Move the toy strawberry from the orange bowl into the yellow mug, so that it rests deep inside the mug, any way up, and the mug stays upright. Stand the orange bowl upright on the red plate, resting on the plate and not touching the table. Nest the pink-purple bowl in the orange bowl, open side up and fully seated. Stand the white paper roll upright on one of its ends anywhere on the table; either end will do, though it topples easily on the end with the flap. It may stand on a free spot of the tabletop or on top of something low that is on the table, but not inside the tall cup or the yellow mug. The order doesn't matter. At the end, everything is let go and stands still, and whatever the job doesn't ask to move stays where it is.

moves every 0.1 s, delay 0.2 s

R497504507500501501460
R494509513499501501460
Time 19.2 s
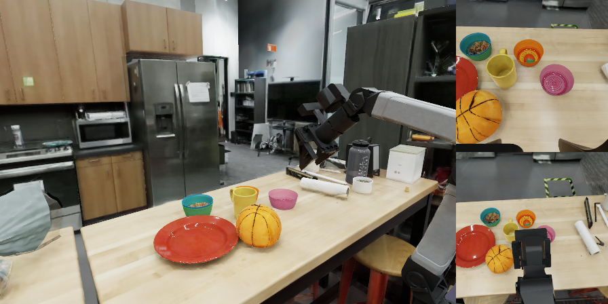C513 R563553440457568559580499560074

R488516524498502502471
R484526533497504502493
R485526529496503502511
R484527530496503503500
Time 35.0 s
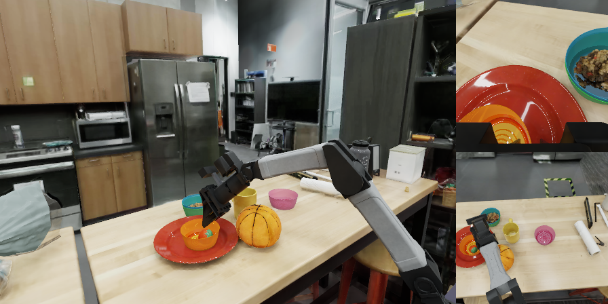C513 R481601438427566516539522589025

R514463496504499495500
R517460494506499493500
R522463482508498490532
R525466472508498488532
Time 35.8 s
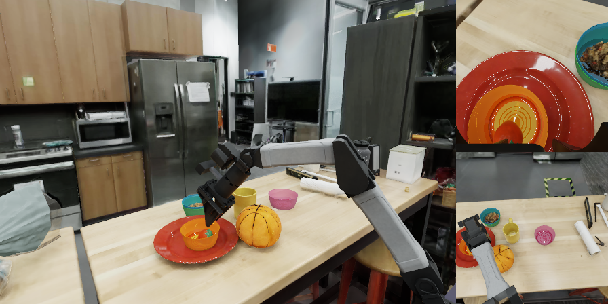C513 R486594429437576515537512592058

R516470486506501495500
R514470489506501497500
R512471490505501498500
R511471491505501499500
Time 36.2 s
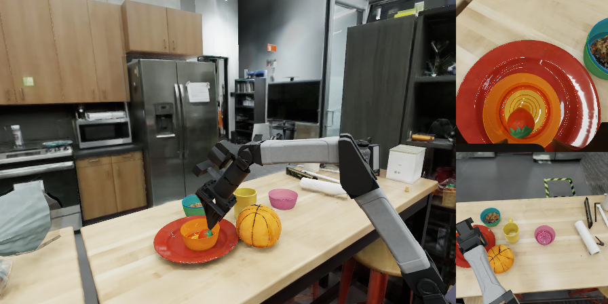C513 R489592424443581516536507593058

R510471492505501500500
R509471493505501500500
R509470492504501501500
R508471494504501502500
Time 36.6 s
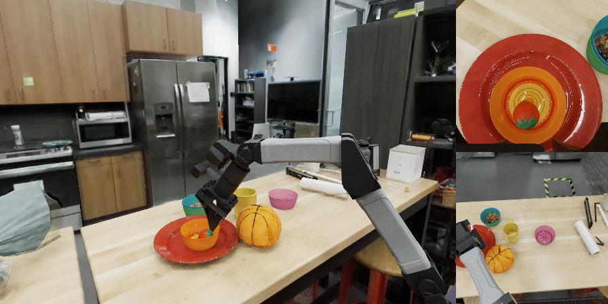C513 R490592421447583518536503593058

R507472496504501502500
R506473498504501503500
R506475499503501503500
R505475500503501503500
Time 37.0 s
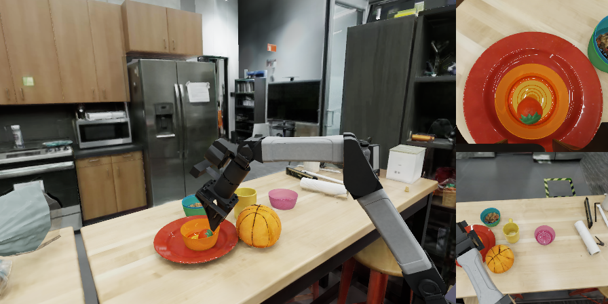C513 R491590419448583518535502593058

R505475500503501503500
R504477500503501503500
R502483500502501503500
R500493500
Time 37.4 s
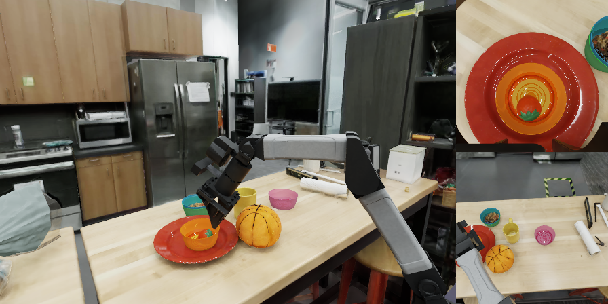C513 R492587419447583520536501593058

R500502500
R500507500
R500508500
R499508500
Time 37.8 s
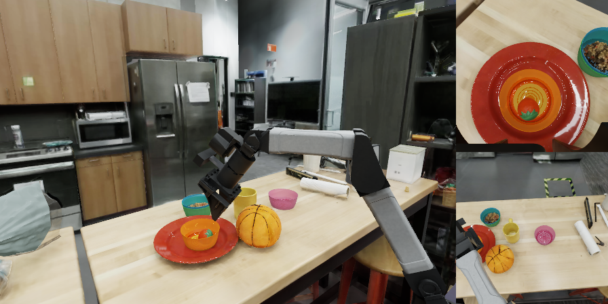C513 R493582419445580522536500593058

R499507500
R499507500
R499507500
R499507500
R499506500
R499505500
R499502500
